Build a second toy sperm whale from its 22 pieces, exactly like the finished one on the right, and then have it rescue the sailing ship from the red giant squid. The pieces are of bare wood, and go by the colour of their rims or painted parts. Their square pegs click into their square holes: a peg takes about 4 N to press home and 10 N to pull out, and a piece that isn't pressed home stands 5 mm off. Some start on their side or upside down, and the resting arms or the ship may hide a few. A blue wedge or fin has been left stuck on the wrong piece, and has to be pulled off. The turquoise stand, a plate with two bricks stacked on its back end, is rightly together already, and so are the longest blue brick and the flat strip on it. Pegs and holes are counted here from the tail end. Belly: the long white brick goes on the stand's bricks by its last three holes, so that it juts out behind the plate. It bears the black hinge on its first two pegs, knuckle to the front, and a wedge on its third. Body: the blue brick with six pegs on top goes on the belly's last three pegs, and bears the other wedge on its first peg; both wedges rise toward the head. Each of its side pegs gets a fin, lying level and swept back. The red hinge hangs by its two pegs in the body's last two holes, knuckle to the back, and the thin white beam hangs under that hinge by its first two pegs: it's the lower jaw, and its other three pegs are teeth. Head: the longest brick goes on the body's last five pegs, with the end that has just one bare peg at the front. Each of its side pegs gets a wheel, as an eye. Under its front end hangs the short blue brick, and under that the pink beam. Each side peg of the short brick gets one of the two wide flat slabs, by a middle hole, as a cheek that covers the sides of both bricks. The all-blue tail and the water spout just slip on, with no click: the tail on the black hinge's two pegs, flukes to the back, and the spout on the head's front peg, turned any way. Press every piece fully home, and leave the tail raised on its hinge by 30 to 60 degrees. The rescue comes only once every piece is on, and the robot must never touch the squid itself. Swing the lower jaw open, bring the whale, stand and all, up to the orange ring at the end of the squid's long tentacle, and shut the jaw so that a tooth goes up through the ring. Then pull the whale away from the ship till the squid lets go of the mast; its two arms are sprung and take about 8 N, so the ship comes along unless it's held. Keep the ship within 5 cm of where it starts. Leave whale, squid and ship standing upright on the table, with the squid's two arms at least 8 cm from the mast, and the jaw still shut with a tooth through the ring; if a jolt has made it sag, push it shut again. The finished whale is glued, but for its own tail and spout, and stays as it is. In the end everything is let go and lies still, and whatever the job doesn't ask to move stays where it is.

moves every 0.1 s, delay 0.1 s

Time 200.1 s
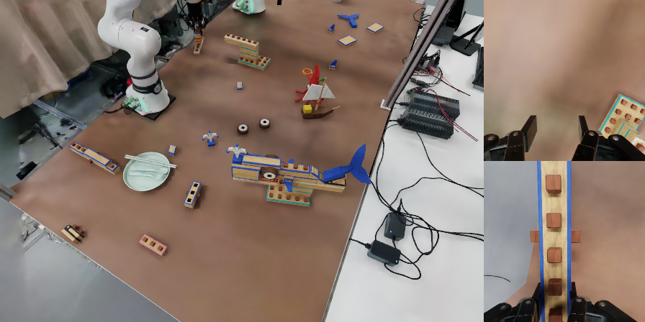C555 R432708618499600502600501492032e406567529 L543665618500600501498501400052e521555727

R498504497
R498504497
R498504497
R498503496
R498503496
R498503495
R498503495
R497504494
R497504493
R497504493
R497504493
R497504493
R497504493
R497504493
R497504493
R497504493
R497504493
R498503494
R498503496
R498503495
R498503494
R497503494
R497504493
R497504493
R497504493
R497504493
R497504493
R497504493
R497504493
R497504493
R497504493
R498494494
R498485496
R498485496
R498485496
R498487496
R499488496
R499491496
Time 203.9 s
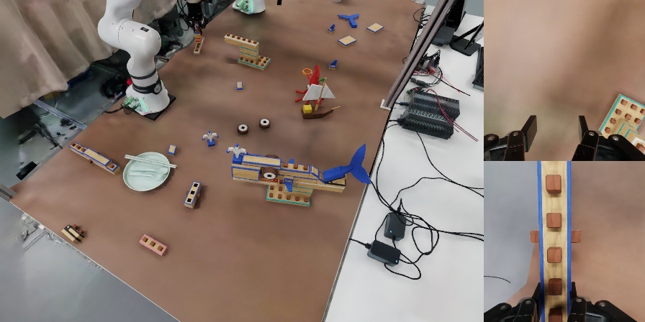C555 R432707618499600502600501492032e406566529 L543665618500600501498501400052e521555727

R499495496
R498497496
R498499496
R498498496
R499498497
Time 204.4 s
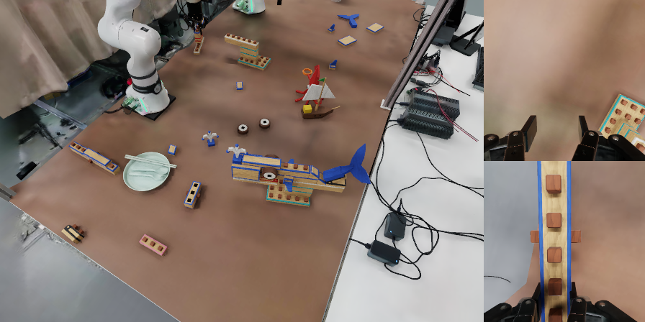C555 R432707617499600502600501492032e406566528 L543665618500600501498501400052e521555727

R499497498
R499497499
R499497499
R499497499
R499497499
R499497499
R499497499
R499497499
R499497499
R499497499
R499498499
hold
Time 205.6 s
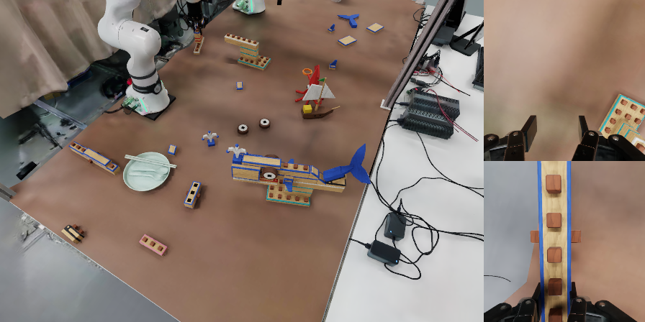C555 R432706617499600502600501491032e406566528 L543665618500600501498501400052e521555727

hold
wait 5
R499503500
R499506501
R499508501
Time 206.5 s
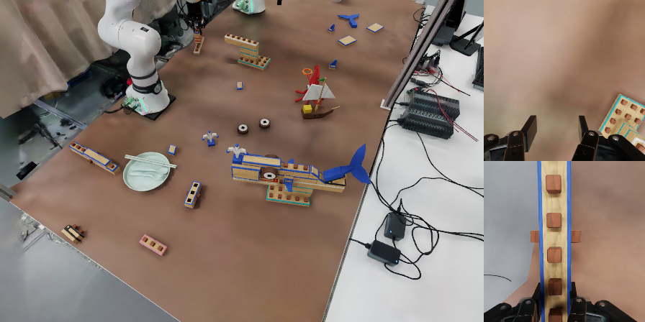C555 R432707617499600501600501491032e406566528 L543665618500600501498501400052e521555727

R499507502
R500506503
R500505504
R501505505
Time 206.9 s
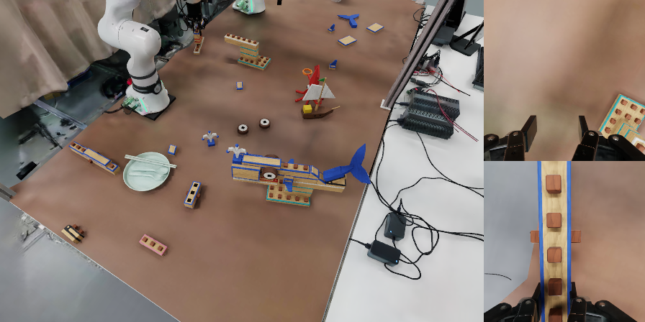C555 R431707616499600501600502491032e406566528 L543665618500600501498501400052e521555727

R501505504
R500505504
R500505503
R500505503
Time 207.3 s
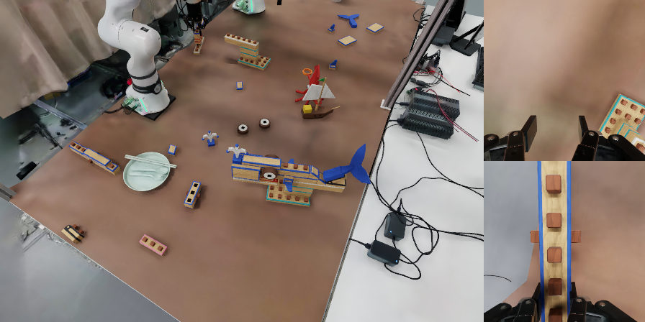C555 R431707617499600502600501491032e406566528 L543665618500600501498501400052e521555727

R500504502
R500504501
R500504501
R500504501
R501503501
R501503501
R501503502
R502503502
R502503502
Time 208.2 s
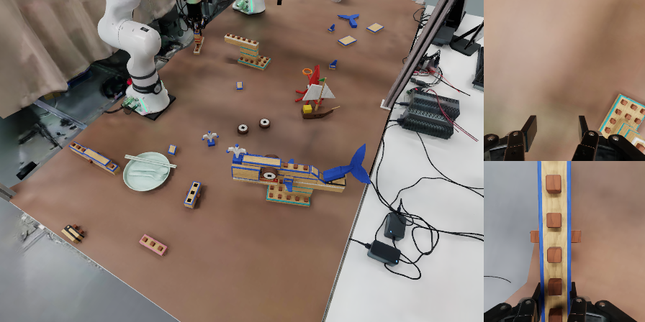C555 R432708617499600502600501491032e406566529 L543665618500600501498501400052e521555727

R502502502
R503497504
R503496503
R503497503
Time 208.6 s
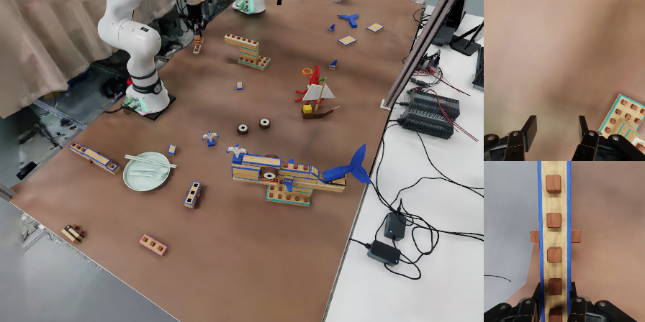C555 R431709617498600501600502491032e407567530 L543665618500600501498501400052e521555727

R503497503
R503497503
R503497503
R503497503
R503497503
R501501501
R500504499501500499490
R499507497
R499509495500500500490
R498511493
R498512491
R498510492
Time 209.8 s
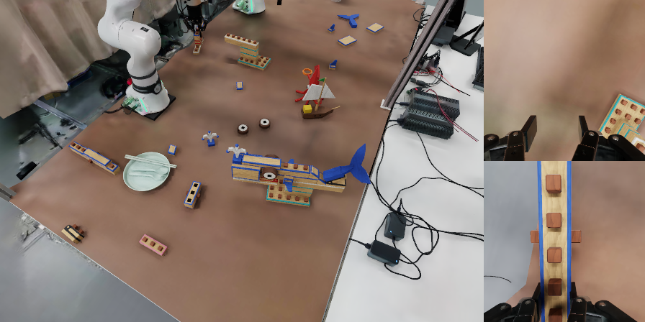C555 R431710617498600502600502491032e407567530 L543665618500600501498501400052e521555727

R498513490499500500490
R497515488
R497515488
R497517486498500501490
R496520484
R496520484
R496520484
R496520484
R496520484
R496520484
R496520484
R496520484
R496520484
R496520484
R498510492
R500500500500500500490
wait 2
R500500500500500500520
R500500500500500500520
R500500500500500500520
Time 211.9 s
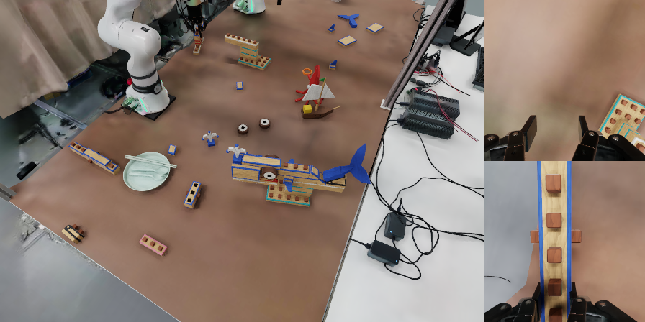C555 R431711617498600502600502491045e407568530 L543665618500600501498501400052e521555727

R500500500500500500514
R501497501
R502494501
R502493501
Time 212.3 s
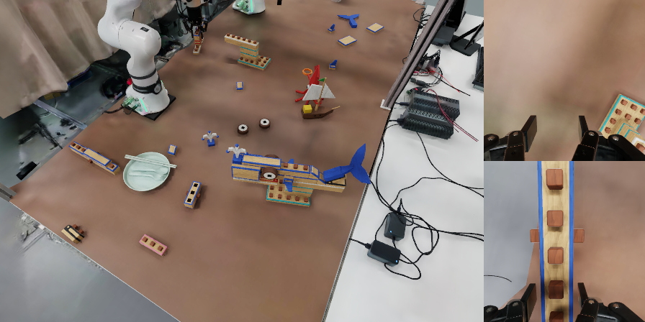C555 R431712617498600502600502491052e407568531 L543665618500600501498501400052e521555727

R502494500
R501495498
R501496497
R500496497
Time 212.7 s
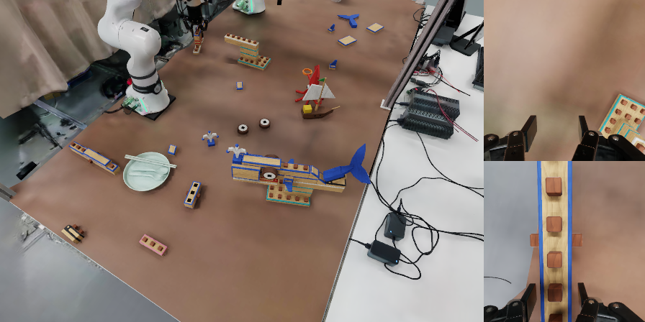C555 R431711618498600502600502491052e407567529 L543665618500600501498501400052e521555727

R500496497
R500477497
R499457496
R501458512499500500507
R503467527500500499507
R503483540499500499507
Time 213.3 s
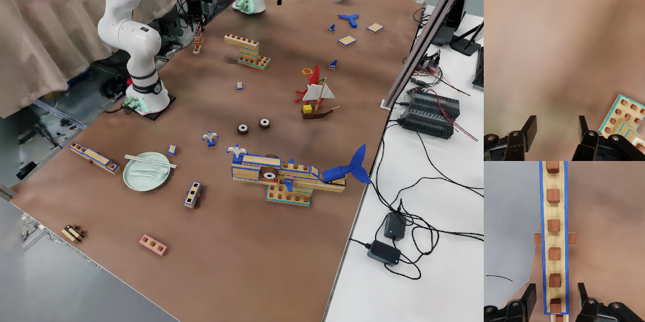C555 R432699621499600502600501490059e405565527 L543665618500600501498501400052e521555727

R502498536
R503507540
R507512545
R510512552
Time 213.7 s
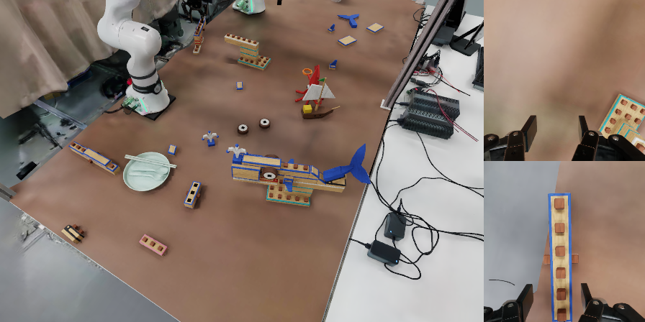C555 R432696631498600502599502490059e406568531 L543665618500600501498501400052e521555727

R510512544498500499500
R510521539497500498500
R510527532497500498500
R510529527497500497500
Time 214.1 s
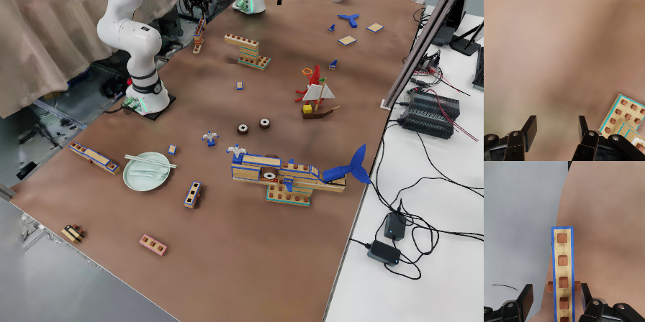C555 R432698641498600502599503489059e408573538 L543665618500600501498501400052e521555727

R509531520498499497500
R509530513498499497500
R508528508499499498500
R508525507
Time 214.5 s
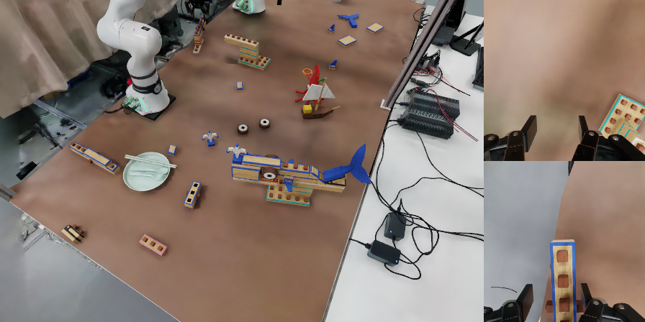C555 R432703643497600500599503489059e409577542 L543665618500600501498501400052e521555727

R508520507
R507519507500499497500
R507519507500499497500
R507520507500499497500
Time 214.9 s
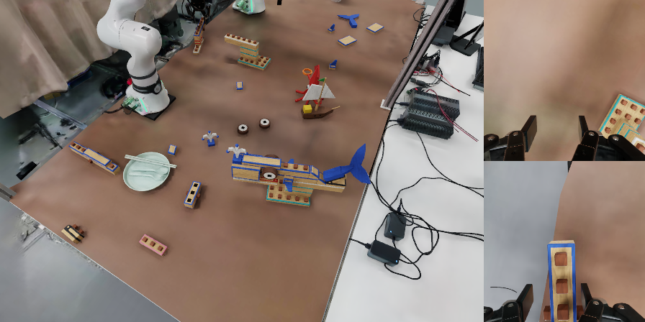C555 R432706643497600500599503488059e410578544 L543665618500600501498501400052e521555727

R507520508500499497500
R508519508500499497500
R508517508500499497500
R508514507500499497500
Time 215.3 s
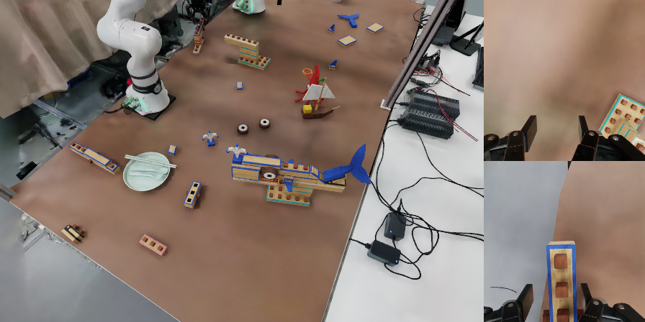C555 R432708643497600499599503488059e410579544 L543665618500600501498501400052e521555727

R507513507500499497500
R507512507500499497500
R505511506
R503509505
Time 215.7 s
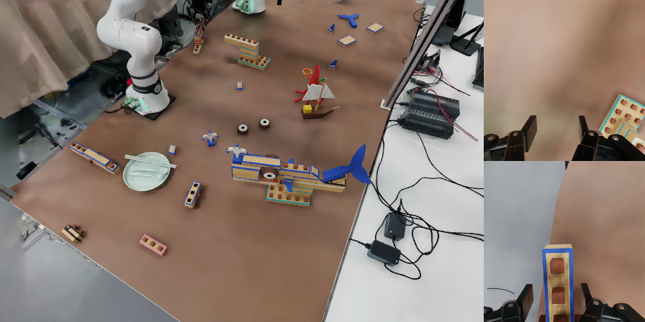C555 R434710644499600499599501489059e410581546 L543665618500600501498501400052e521555727

R502505503
hold
R501498500
R500496499
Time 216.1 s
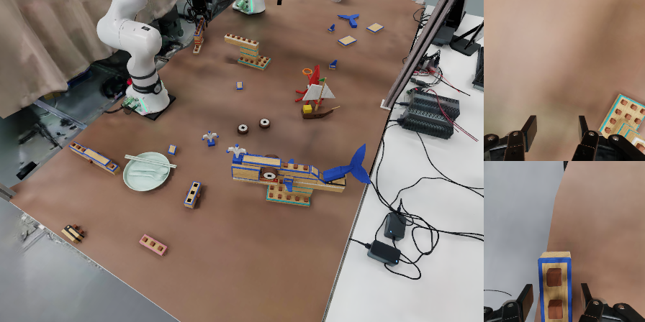C555 R434712645500600499599500489059e411582547 L543665618500600501498501400052e521555727

R499497498
R499498497
R499498497
R499498497
R499498497
R499498497
R499498497
R499498497
R499498497
R499498497
R499498497
R499499496
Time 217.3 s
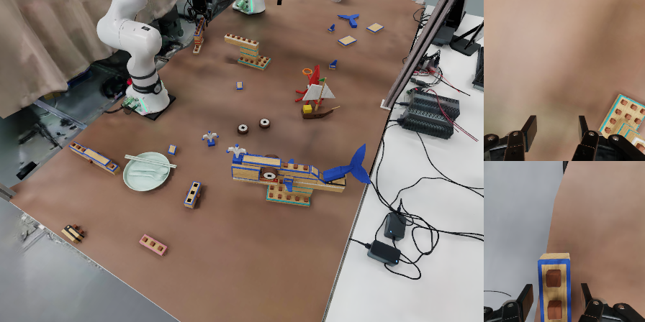C555 R434711646500600500599500489059e411582547 L543665618500600501498501400052e521555727

R499499497
R499500497
hold
hold
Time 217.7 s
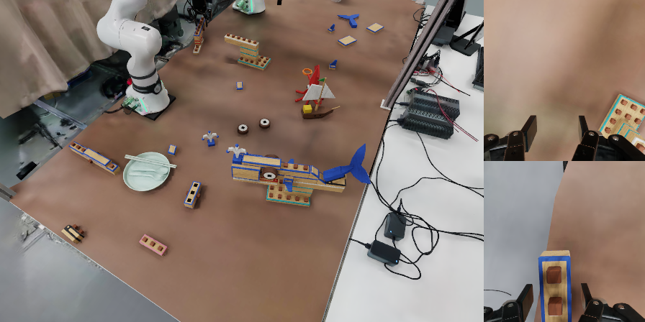C555 R434711645500600499599500489059e411582547 L543665618500600501498501400052e521555727

hold
hold
hold
R500500501501500500460
R500500501501500500460
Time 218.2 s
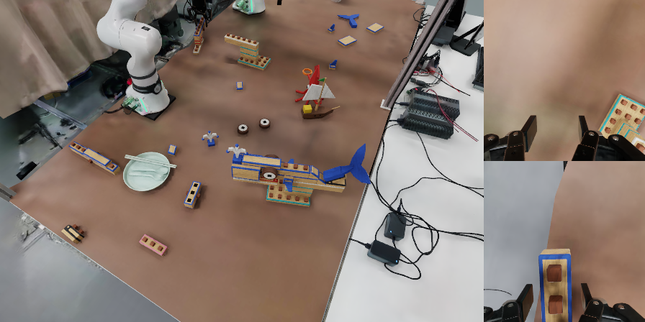C555 R434711645500600499599500489059e410582546 L543665618500600501498501400052e521555727

R500500501501500500460
R500500501501500500460
R500500501501500500468
R500500501501500500468
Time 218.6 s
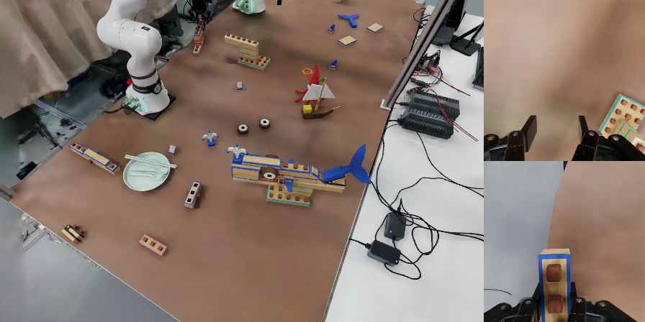C555 R434711645500600499599500489032e410581546 L543665618500600501498501400052e521555727

R500500501501500500468
hold
hold
hold
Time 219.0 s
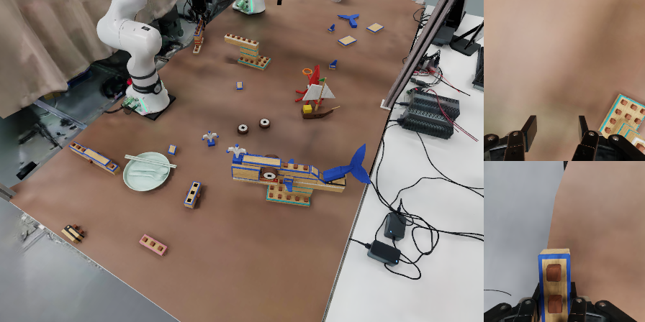C555 R434711645500600500599500489032e410581546 L543665618500600501498501400052e521555727

hold
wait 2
R502477500500499500490
R504453498
R514436487500493500490
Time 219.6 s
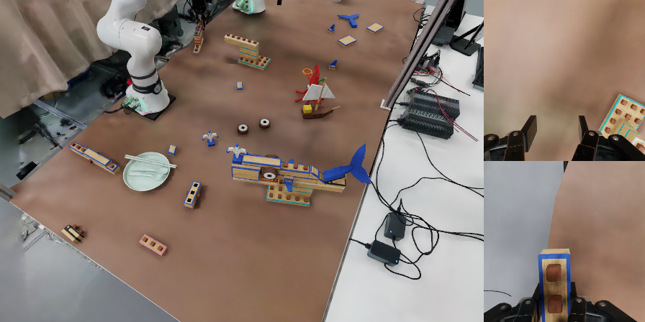C555 R435706645501600501599499489032e410578543 L543665618500600501498501400052e521555727

R523426475498488501490
R530427463498483501490
R533432456498480502490
R532438454498479503490
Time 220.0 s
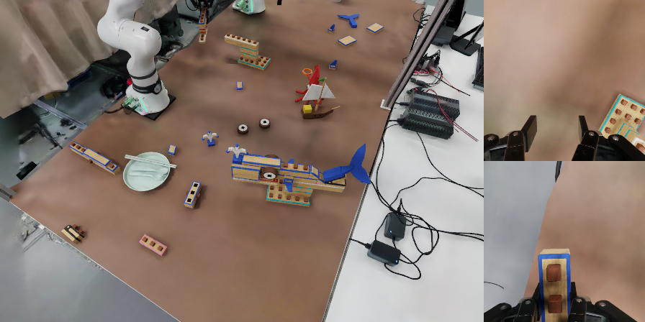C555 R446685638503600501600497504032e409570533 L543665618500600501498501400052e521555727

R530441454498479503490
R527455458498480503490
R525467461499480503490
R523477464499481503490
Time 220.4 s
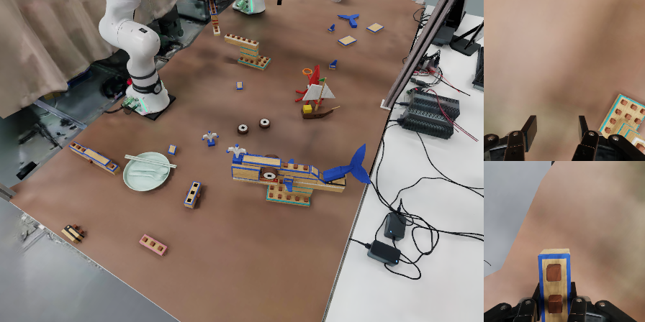C555 R457672627503600500598497521032e409565524 L543665618500600501498501400052e521555727

R513487474499486504490
R515493474499486504490
R518495473499484504490
R524496469499482503490
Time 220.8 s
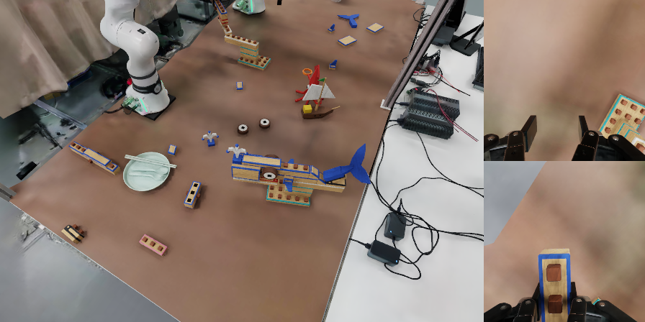C555 R465670618502600500593498537032e409562519 L543665618500600501498501400052e521555727

R518495475499486503490
R520494474500486503490
R521494473500484503490
R525494469500482503490
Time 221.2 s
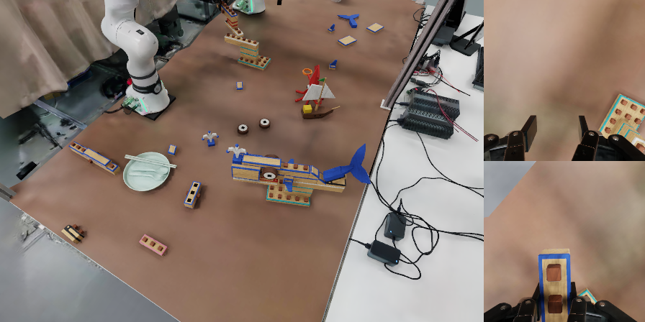C555 R474670610502600499586499550032e410562516 L543665618500600501498501400052e521555727

R519494476501486503490
R520494475501486503490
R522494475501484502490
R526494472501482502490
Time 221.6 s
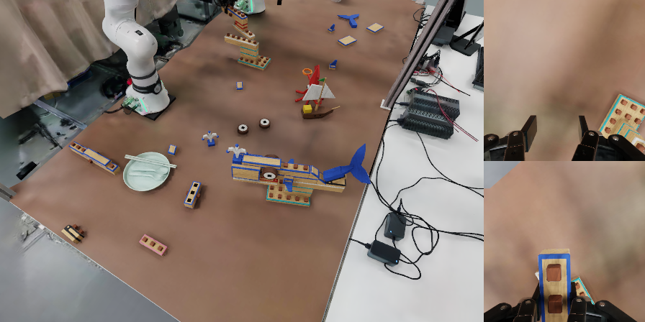C555 R481670602502600498580500560032e411561514 L543665618500600501498501400052e521555727

R520494478501486502490
R522494477501486502490
R523494477502484502490
R527495473502482502490
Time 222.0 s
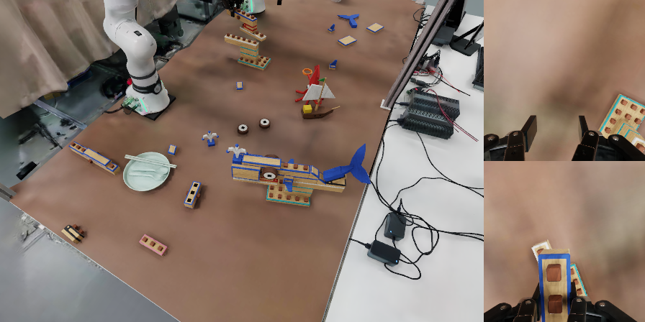C555 R489670594502600498570500571032e412561512 L543665618500600501498501400052e521555727

R521495479502486502490
R521501479502487502490
R521508480502486502490
R523513479502484502490
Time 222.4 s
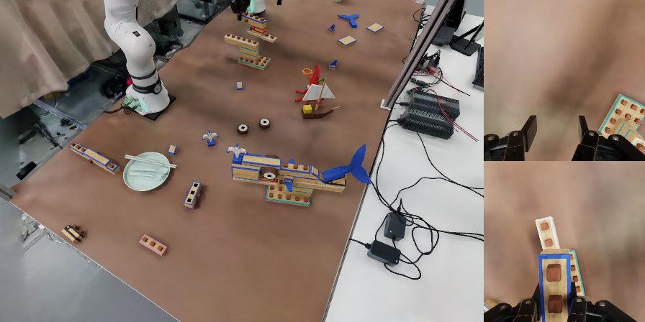C555 R496671586502600498560501580032e414561510 L543665618500600501498501400052e521555727

R521513483501487502490
R517517490501490502490
R513520498501493502490
R510522502502494502490
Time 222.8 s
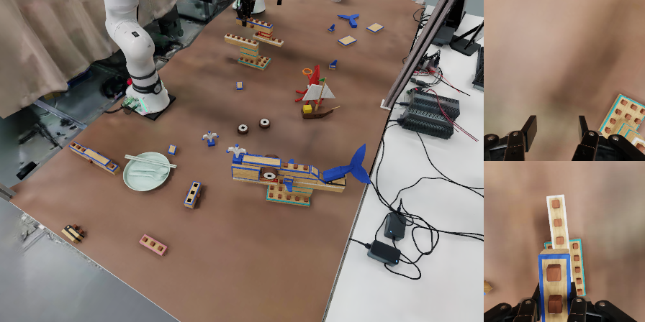C555 R501675579501600498552501585032e415561510 L543665618500600501498501400052e521555727

R509522503502495502490
R509519503501495502490
R508515503501496502490
R508512504501496501490
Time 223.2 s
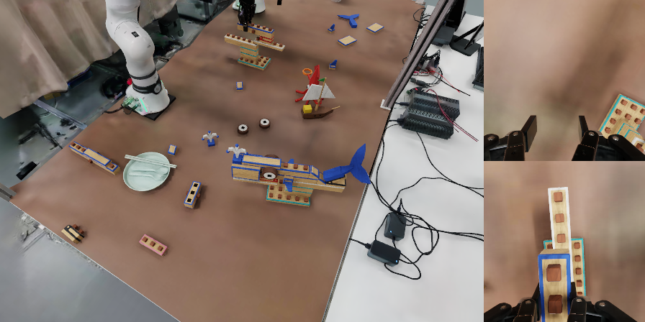C555 R502681579501600498549501587032e417562511 L543665618500600501498501400052e521555727

R508511504502497501490
R508511503502497501490
R508511502501497502490
R507508503501497502490
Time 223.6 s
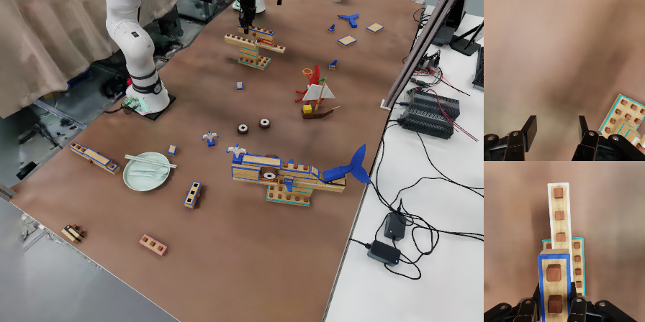C555 R503683578502600499548501588032e418563512 L543665618500600501498501400052e521555727

R507506504501497502490
R506504506501497502490
R505504506
R505504506
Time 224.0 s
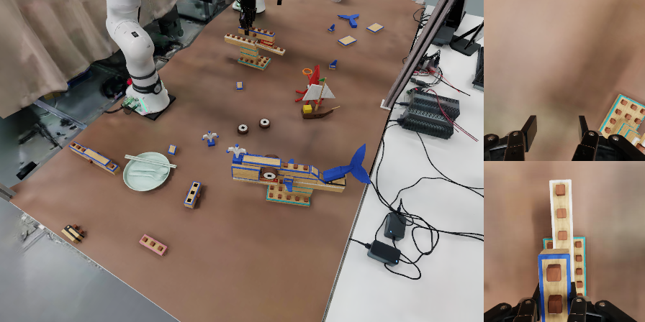C555 R503684578501600499547501588032e419563512 L543665618500600501498501400052e521555727

R505504506
R505503506
R506502506
R504501505
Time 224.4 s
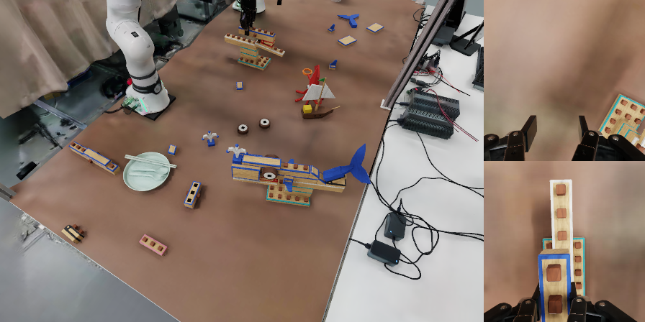C555 R504685578501600499546500589032e420564512 L543665618500600501498501400052e521555727

R502501503
hold
R498498500
R497498499
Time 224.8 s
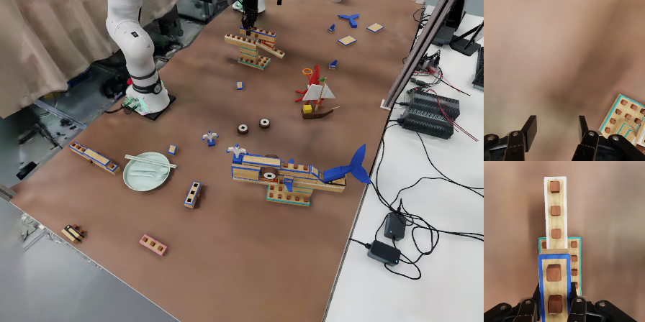C555 R505685579500600500546500589032e421564513 L543665618500600501498501400052e521555727

R497498499
R497498499
R497498499
R497498499
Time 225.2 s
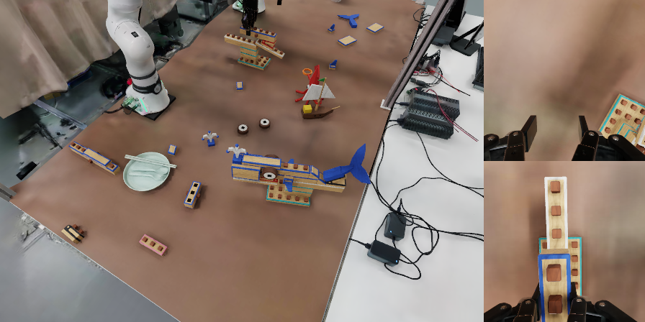C555 R505685579500600499546501589032e421564513 L543665618500600501498501400052e521555727

R498498500
R498498500
R498498500
R498498500
R498498500
R498498500
R498498500
R498498500
R499503500500501499490
R500508499
R501511499
R501513499
R501516499
R502516500
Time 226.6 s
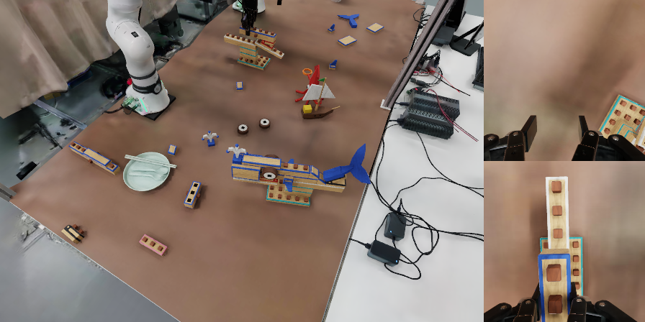C555 R505685579499600499545501589032e421564513 L543665618500600501498501400052e521555727

R502519500
R502521500
R502521500
R502520500
